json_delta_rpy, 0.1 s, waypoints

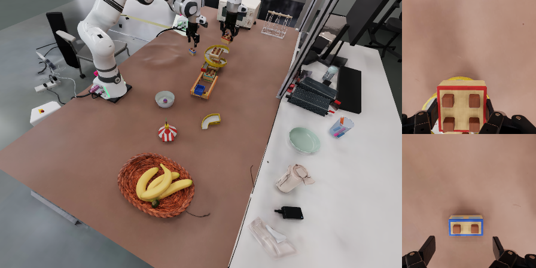R 211 149 81, 0 0 -100, 89 -46 0, 82. L 499 120 222, 0 -1 -100, 97 -23 0, 64. Camera 851 -1151 851, -20 55 -81, 90 43 7

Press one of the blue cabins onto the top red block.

{"right": {"position": {"x": 0.4, "y": -0.1, "z": -0.2}, "rotation": {"roll": 0.0, "pitch": -0.1, "yaw": -0.1}}, "left": {"position": {"x": -29.5, "y": -63.3, "z": -0.8}, "rotation": {"roll": 0.3, "pitch": -0.3, "yaw": 14.1}, "grip": 0.27}}
